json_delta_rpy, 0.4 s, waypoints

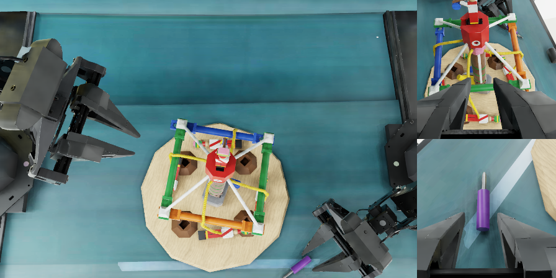R -186 -194 25, -46 67 -58, 82 57 0, 31. L -30 112 316, -22 -84 -50, -97 24 3, 20. Camera -160 12 775, 28 -1 -96, 0 -100 1

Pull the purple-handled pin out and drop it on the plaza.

{"right": {"position": {"x": 16.5, "y": -24.2, "z": 59.2}, "rotation": {"roll": -0.2, "pitch": 0.3, "yaw": -0.3}, "grip": 0.45}, "left": {"position": {"x": 0.0, "y": -0.1, "z": 0.2}, "rotation": {"roll": 0.0, "pitch": -0.1, "yaw": 0.0}}}
